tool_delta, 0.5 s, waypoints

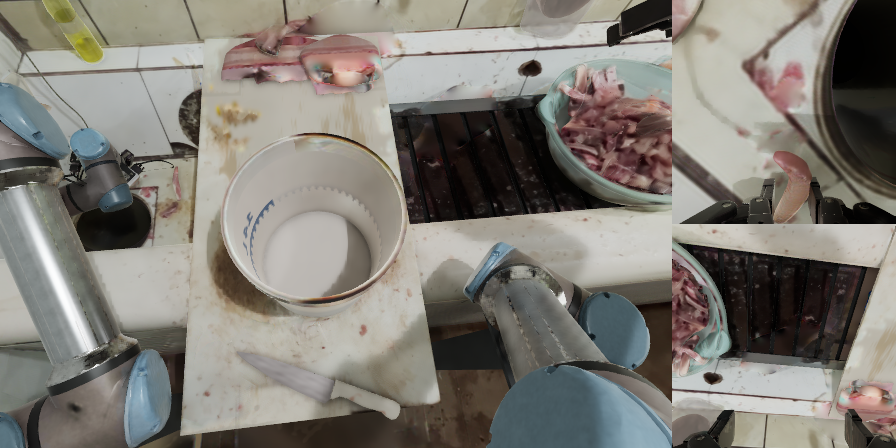R 433 335 430, -9 88 47, -98 1 -21, 87. L -634 1018 572, -29 92 26, -56 6 -83, 30. Camera 758, 5 92 38, 100 -5 0

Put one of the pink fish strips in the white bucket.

L558460308494529499499
